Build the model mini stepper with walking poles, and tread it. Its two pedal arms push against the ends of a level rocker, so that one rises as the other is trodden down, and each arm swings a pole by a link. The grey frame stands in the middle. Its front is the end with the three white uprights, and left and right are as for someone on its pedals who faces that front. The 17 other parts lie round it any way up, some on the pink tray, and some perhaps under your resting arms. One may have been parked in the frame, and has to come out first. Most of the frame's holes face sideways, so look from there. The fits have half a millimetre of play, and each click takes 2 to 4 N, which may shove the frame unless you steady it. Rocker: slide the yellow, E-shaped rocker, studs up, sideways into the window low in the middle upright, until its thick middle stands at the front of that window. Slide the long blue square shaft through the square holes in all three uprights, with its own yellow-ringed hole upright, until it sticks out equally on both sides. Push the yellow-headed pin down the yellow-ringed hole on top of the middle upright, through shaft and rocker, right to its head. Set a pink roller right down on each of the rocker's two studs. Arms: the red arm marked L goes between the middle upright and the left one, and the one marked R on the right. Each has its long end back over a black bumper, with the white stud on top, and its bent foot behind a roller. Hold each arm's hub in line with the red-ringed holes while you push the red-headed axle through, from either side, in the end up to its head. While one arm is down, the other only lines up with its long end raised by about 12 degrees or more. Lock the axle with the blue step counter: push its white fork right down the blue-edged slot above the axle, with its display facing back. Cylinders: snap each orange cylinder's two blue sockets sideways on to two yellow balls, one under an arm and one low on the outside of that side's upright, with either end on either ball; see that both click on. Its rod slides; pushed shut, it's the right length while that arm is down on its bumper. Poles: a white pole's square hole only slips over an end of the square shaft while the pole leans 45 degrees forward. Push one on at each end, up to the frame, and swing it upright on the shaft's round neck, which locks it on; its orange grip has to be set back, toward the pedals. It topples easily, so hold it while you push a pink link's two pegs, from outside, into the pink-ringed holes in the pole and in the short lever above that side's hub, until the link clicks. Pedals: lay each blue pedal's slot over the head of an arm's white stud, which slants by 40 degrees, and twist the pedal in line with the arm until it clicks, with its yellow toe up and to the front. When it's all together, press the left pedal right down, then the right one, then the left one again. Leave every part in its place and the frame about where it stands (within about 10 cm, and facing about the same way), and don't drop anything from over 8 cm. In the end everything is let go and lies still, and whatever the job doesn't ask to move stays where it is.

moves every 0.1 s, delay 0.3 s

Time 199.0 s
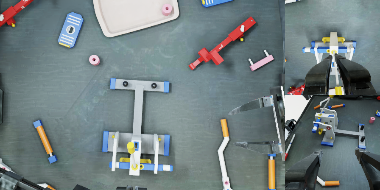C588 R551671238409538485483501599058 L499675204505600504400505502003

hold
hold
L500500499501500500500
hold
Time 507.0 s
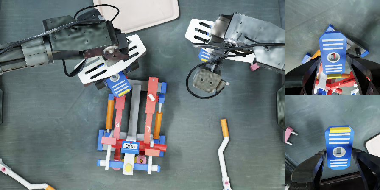C588 R545689286505600507406503533045 L486689266497598482585512552045

R511487472502476498490 L506501491
R512488473502476498490 L505509491
R513489474501476498490 L503516491
R514490474501477497490 L501520491
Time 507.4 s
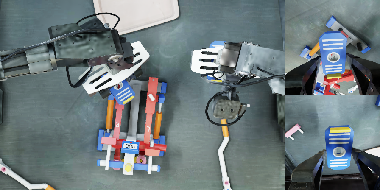C588 R547684274505599510400504505045 L488688262497598481582513556045

R514492476502478497490 L501512492
R514494480502480497490 L501504493
R512495486501484498490 L501498495
R511496490501487498490 L501496496
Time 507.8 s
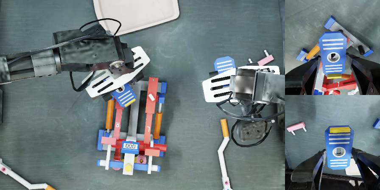C588 R551680265503599513403506477045 L488695260498598481582513556045

R510498492501489498490 L501496496
R509499493501490498490 L501496495
R507499494501491498490 L501496496
R506500497501494498490 L501496498
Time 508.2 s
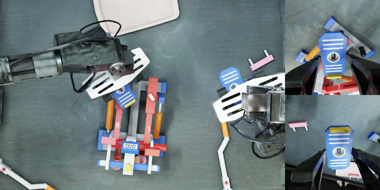C588 R555678259502599515409508459045 L488696260498598481582513556045

R506501496501494498490 L500497500
R506500496501493498490 L501496500
R507500495501492498490 L501496500
R506501498501494498490 L500498500
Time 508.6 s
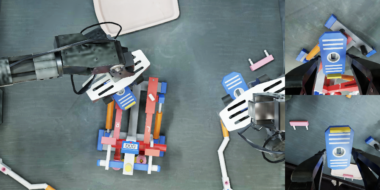C588 R557677257501599516413509452045 L488696259498598481582513556045

R503501500500497498490
R503502501
R502502501
R502502501
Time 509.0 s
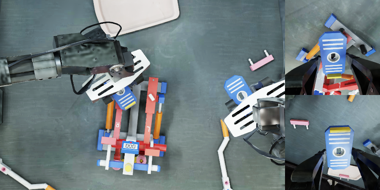C588 R558676255500599517416509446045 L488695259498598481582512556045

R501502501
R501501501
R501502501
R501502501
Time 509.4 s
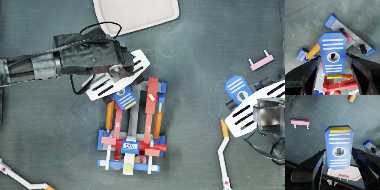C588 R558676255501599517417510445045 L488695259499598481582512556045

hold
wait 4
L500501500500499501490
L501502499
L501501499
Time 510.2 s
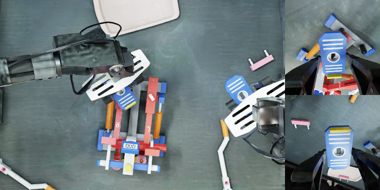C588 R559676255502599517417511445045 L488695259499598481582512556045

hold
L501502500
L502501500
hold
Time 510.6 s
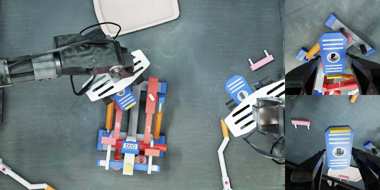C588 R559676256502599517417511445045 L488695258499598481581512557045

L502501500
L502502500
L501502500
hold
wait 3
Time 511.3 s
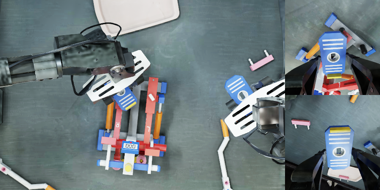C588 R559677256502599517417511445045 L489696258498598481581513557045

hold
L501501500
L501503499
L501505499
L500507498
L499507498
L497508499
L495510500
L494510499
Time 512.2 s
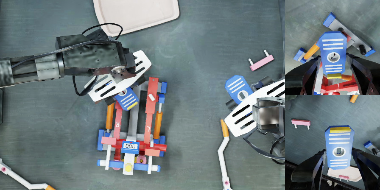C588 R559677256502599517417511445045 L490697258499598481581512557045

L494510499
L494510500
L494510500
L494510500
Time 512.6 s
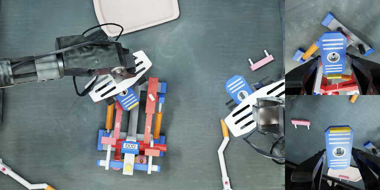C588 R559677256502599517417511445045 L490697258500598481581511557045

L495509499
L495509500
L494510499
L493511500
L494510500
L494510499
L495510499
L495509499
L495509500
L494506500
L494503500
L494500501
L494497501
L496497502
L499498503
L499498503
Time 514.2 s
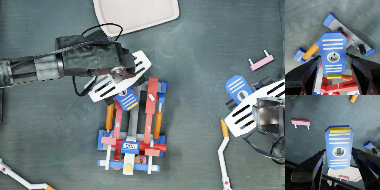C588 R559677256502599517417511445045 L489697258499598481581512557045

L499498502
L499499502
L499498502
L499498502
L500498502
L500498502
hold
L501499501
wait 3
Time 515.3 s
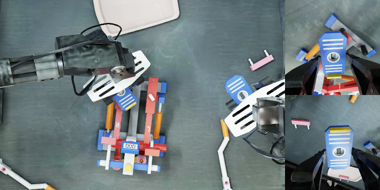C588 R559677256502599517417511445045 L489696258498598481581513557045

L500500500
L500501499
L499503499
L499505499
L499505499
L498506498
L496507498
L496506498
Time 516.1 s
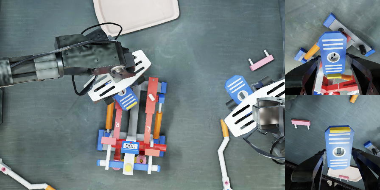C588 R559677256502599517417511445045 L489696259499598481582512557045

L496506498
L496505498
L496505498
L496505498
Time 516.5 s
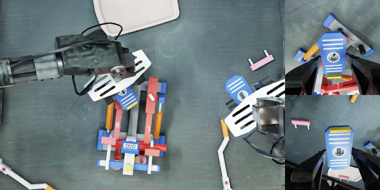C588 R559677256502599517417511445044 L489697259499598481582511557045

L497504498
L498503499
L499503500
L499503500
L499501499
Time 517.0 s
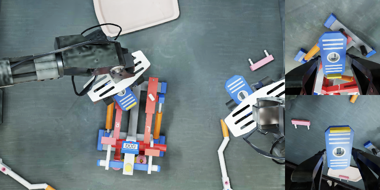C588 R559677256502599517417511445044 L489697258499598481581512557045

hold
L499502500
hold
L500503500
L500506500
L499507500
L500506501
L499504501
L499503501
L500504501
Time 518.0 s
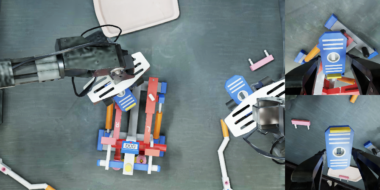C588 R559677256502599517417511445044 L488699258498598481582512556045

L500503501
L500504501
L500503501
L500503501
L500503501
L499503501
L500503501
L500503501
L500503501
L500503501
L500503501499505499490
L501502500499510498490
L500502501499514497490
L499502501500516497490
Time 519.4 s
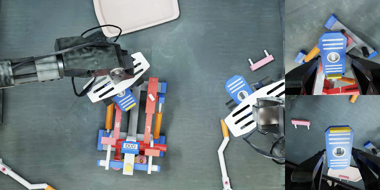C588 R559677256502599517417511445044 L488699258499598481582512555045

L500502500500517497490
L499503501500517497490
L499503501500518498490
L499503501500518498490
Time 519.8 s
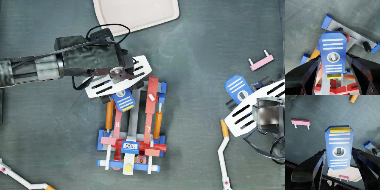C588 R559677256502599517417511445044 L488699258500598480591508540045

L499503501500518497490
L500503501500517497490
L500503501500517498490
L500502501499516498490
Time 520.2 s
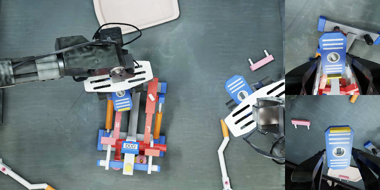C588 R559677256502599517417511445044 L488699258500598480598504519045

L500503501500514498490
L500503501500512498490
L500503501500507499490
L499503501500503501490
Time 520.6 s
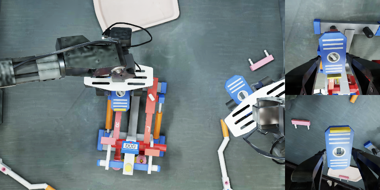C588 R559677256502599517417511445044 L488699258500598480600500498045

L500502501
L500503501
L500502501
L500503501
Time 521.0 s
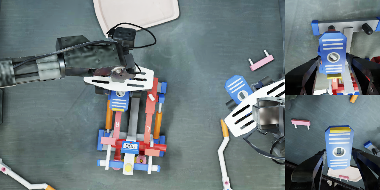C588 R559677256502599517417511445044 L488699258500598480600498491045

L500503501
L500503501
L500503501
L500503501
L500503501
L500503501
L500503501
L500503501
L500503501500501500514
L500503501500501500509
L500502501500501500505
hold
L501498500
L501498500
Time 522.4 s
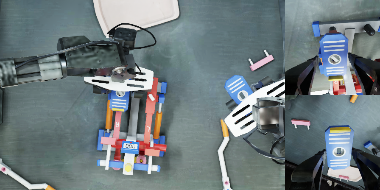C588 R559677256502599517417511445044 L488700259499598480599499490054

L502498500
L501498500
L501498500
L502498501
L501487502
L501476506
L501471506
L502470505
L499475498501502499500
L497478492501504498500
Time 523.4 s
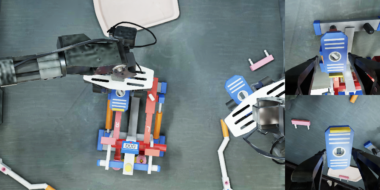C588 R559677256502599517417511445044 L487697259498598479599500489054

R486495500 L493479485501508498500
R472491499 L491479478501510498500
R471491499 L491484479501509499500
R468491499 L487486477501510499500
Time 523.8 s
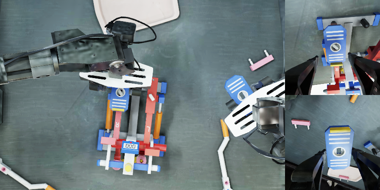C588 R558676255502599517417511445044 L486690259498598480599499487054

R463491499 L482485475501512499500
R458490498 L480482471502514499500
R470492499 L485487478501511499500
R470493498 L483488478501511499500
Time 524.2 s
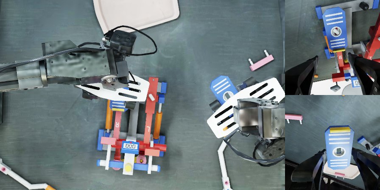C588 R548674255503599517417511446044 L483684253498598481597498477054

R465494498 L479488478501512500500
R458494498 L475485474502515500500
R470495499 L482490479501511500500
R471497499 L479490480501512499500
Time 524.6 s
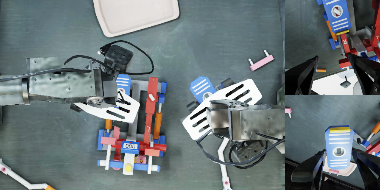C588 R537673254503599517417512446044 L478679246497598482593496464054

R466498498 L474488478502514499500
R465498498 L473487477502514499500
R470499498 L470488476502516500500
R472499498 L467488478502517500500
